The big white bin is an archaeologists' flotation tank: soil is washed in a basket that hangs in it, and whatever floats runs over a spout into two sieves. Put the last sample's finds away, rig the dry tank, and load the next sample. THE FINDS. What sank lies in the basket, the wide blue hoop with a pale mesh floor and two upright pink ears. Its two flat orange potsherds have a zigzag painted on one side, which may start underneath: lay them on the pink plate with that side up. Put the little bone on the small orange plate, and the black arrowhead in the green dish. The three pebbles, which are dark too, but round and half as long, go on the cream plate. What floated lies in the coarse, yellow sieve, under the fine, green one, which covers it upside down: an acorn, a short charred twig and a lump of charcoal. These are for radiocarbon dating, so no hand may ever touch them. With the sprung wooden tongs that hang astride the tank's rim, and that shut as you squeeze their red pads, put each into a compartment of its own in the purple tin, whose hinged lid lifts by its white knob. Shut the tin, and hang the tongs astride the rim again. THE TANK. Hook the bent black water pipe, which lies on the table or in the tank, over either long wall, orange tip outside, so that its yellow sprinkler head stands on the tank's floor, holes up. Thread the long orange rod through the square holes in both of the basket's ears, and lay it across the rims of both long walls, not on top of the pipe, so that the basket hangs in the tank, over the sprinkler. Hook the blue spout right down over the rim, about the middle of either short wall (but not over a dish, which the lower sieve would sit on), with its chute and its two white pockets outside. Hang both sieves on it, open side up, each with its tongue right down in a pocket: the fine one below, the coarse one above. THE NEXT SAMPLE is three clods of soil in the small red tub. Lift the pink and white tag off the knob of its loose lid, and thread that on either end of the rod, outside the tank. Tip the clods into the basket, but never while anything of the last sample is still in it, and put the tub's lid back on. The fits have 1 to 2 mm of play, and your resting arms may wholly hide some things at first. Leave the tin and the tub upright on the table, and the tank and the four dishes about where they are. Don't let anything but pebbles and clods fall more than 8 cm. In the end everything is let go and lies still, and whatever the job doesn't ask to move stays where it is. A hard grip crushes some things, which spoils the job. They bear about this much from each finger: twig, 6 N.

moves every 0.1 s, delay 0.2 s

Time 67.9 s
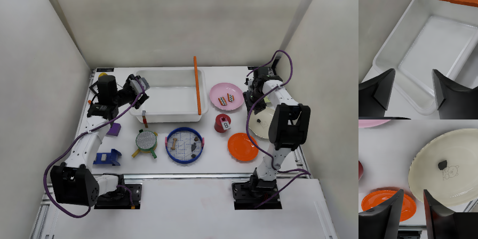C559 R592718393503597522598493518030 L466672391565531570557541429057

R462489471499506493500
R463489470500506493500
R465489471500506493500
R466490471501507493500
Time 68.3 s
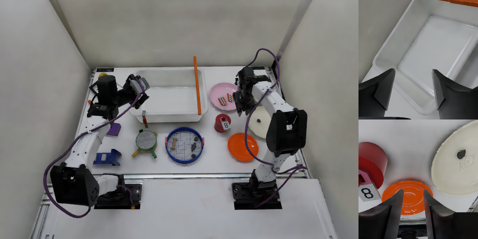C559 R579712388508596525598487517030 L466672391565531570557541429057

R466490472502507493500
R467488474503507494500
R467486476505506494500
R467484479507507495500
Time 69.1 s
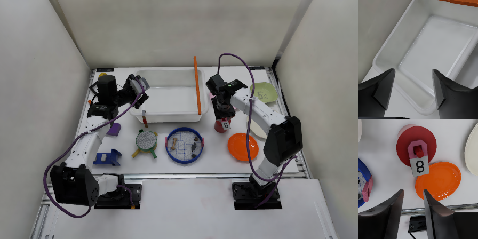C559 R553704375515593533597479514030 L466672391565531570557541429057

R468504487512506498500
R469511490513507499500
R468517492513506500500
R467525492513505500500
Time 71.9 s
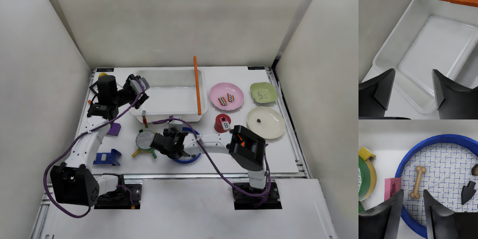C559 R495725357495566575600502505030 L466672391565531570557541429057

R507513499503502496500
R508514498503502496500
R507513498503501496500
R506509498502501497500
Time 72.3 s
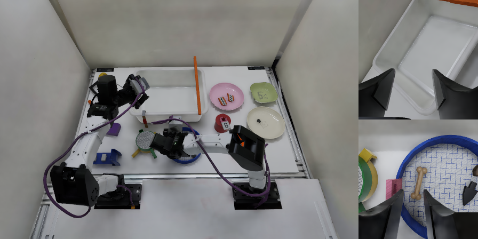C559 R495726357495565576600502504030 L466672391565531570557541429057

R502502500
R500498501
R500498501
hold
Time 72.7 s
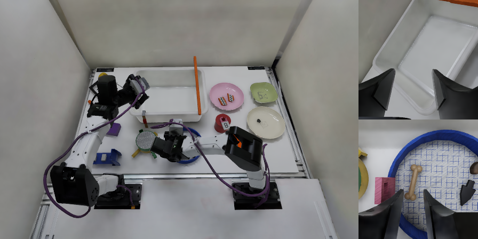C559 R497729356498564577600499504030 L466672391565531570557541429057

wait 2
R500505503
R500511506
R500514508
R501516509
R501515508
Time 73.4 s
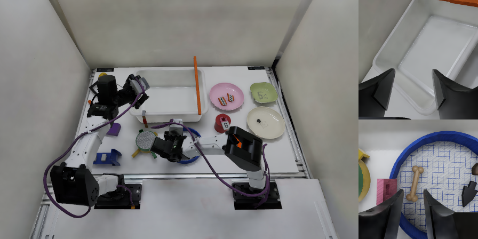C559 R496729357497563577600500503030 L466672391565531570557541429057

R502513508
R502512508
R502513508
R502512507
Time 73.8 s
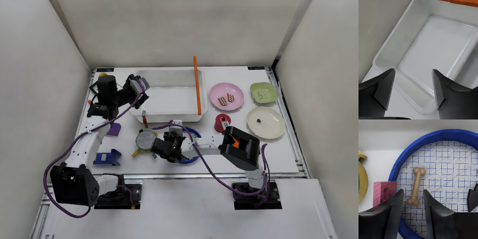C559 R496733358497563578600501503030 L466672391565531570557541429057

R503511506
R503509505
R502507504
R502506504
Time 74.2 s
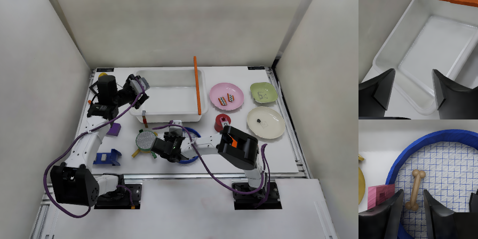C559 R496735359497563578600500503030 L466672391565531570557541429057

R503506503
R503505503
R503505503
R502505503
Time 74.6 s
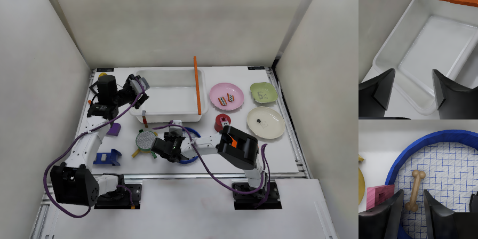C559 R496735359497562578600501503030 L466672391565531570557541429057

R502505501
R500504498
R499502497
R499500498
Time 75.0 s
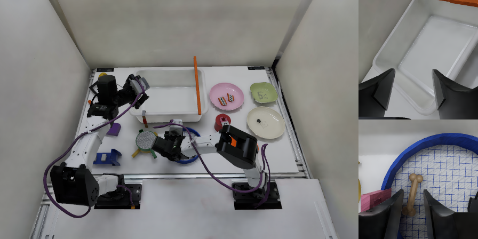C559 R497736360498563578600499503030 L466672391565531570557541429057

hold
hold
R499500499500499501470
R499500499500499501470
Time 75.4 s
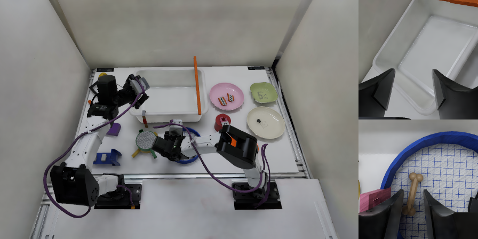C559 R497736360498563577600499504030 L466672391565531570557541429057

R500500499500500500482
R501500499499500500492
R501500499499500501492
R501500500499500501492
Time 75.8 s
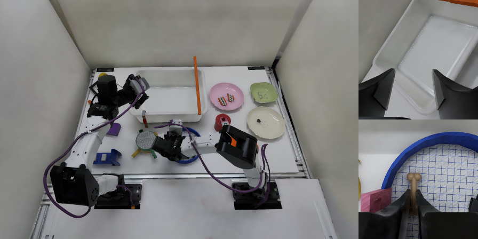C559 R496736360497563577600499504009 L466672391565531570557541429057

R501483499500500500491
R501467500
R506462500500502499491
R507458502501504501491
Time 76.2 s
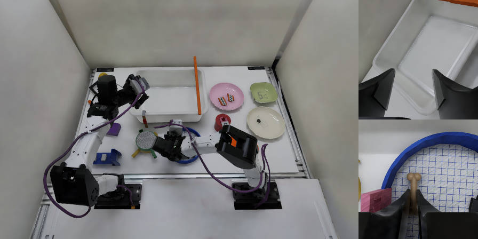C559 R497736360497564577600499504010 L466672391565531570557541429057

R516456503502508503491
R527458503502513503491
R535460503502516503491
R541462503503518502491
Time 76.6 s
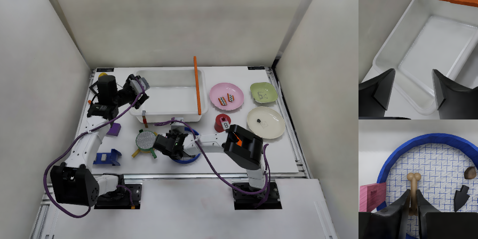C559 R501730359501566575600496502010 L466672391565531570557541429057

R546465502503519501491
R549467501503519500492
R553469501504520499491
R556471501504520498491
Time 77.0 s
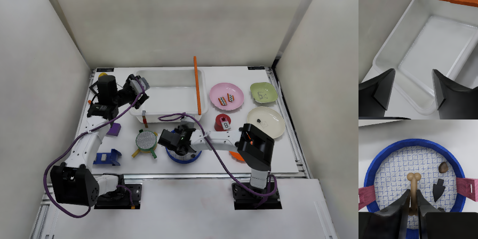C559 R511722358510568573599499488010 L466672391565531570557541429057

R557472500504520498491
R558474500504520497491
R559476500504520497491
R559479500504520496491
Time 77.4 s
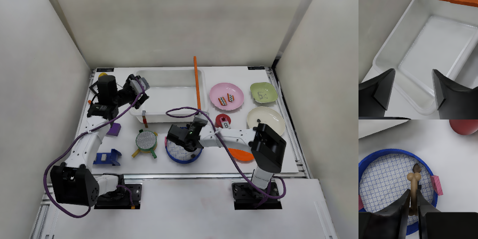C559 R524717358522569569595500470010 L466672391565531570557541429057

R546483500504515496491
R545490499505515496491
R546496499505515496491
R553501499505517496491
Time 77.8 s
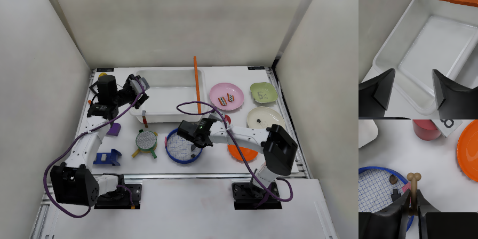C559 R538713358534569564589500453010 L466672391565531570557541429057

R542496502505514496491
R540497502506513497491
R540500502506513496491
R547505500505515496491
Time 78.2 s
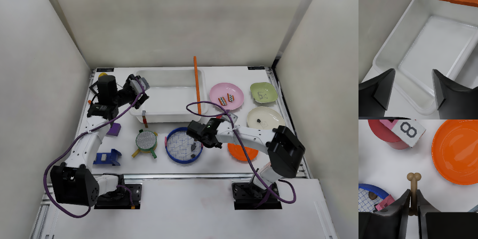C559 R551716357544569557580498441010 L466672391565531570557541429057

R548506503506517496492
R546506504507516497492
R543507504508515497492
R543507505508515497492
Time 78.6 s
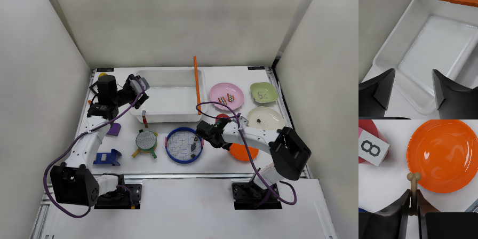C559 R564721355554569549570495429009 L466672391565531570557541429057

R541506506508514497492
R529501508508510497492
R525501508507508497492
R522500509507506497492
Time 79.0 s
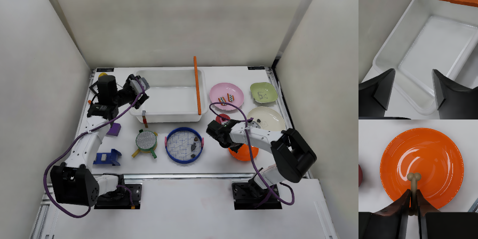C559 R577727354562568539557495418009 L466672391565531570557541429057

R521500507506505496492
R516502507506503495492
R509502508505500495492
R506504508505499495492
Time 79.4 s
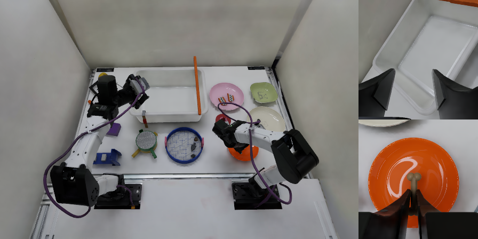C559 R583730354565568535549497413009 L466672391565531570557541429057

R506504507504499494492
R506501507503499494492
R506500507503499494492
R506500507503499494492
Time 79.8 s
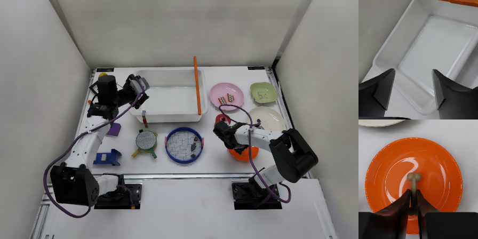C559 R583733354564568535549499413009 L466672391565531570557541429057

R507502505502499494492
R508503504502499493492
R507499505502499494492
R506497505502498494492
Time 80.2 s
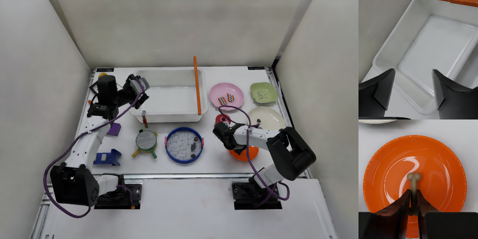C559 R583735354564568536549500413009 L466672391565531570557541429057

R506496504502499495492
R505496504502499495492
R505496504501499495492
R505497503501499495492
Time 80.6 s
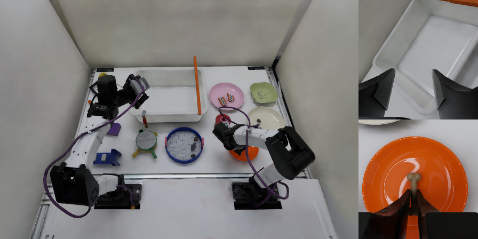C559 R583736355565567537549500413009 L466672391565531570557541429057

R505496503501499495492
R504496502501499496492
R503496502501499497492
R502497501
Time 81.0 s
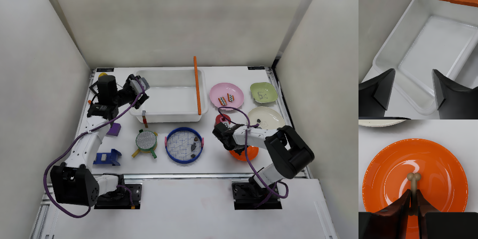C559 R584736355566565537549500413009 L466672391565531570557541429057

R502498501
hold
hold
hold
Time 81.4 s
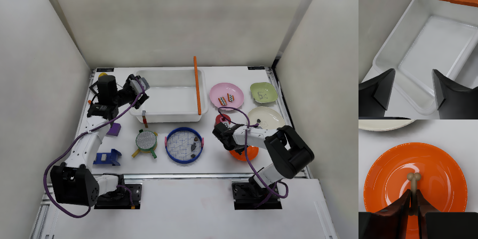C559 R585735356567563538550499413009 L466672391565531570557541429057

hold
R499500500500501501527
R499500500500501501527
R499500500500501501524
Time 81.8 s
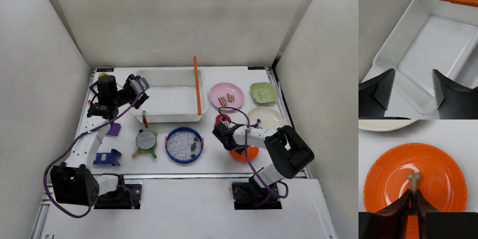C559 R585735356567563538550499414010 L466672391565531570557541429057

hold
hold
hold
hold
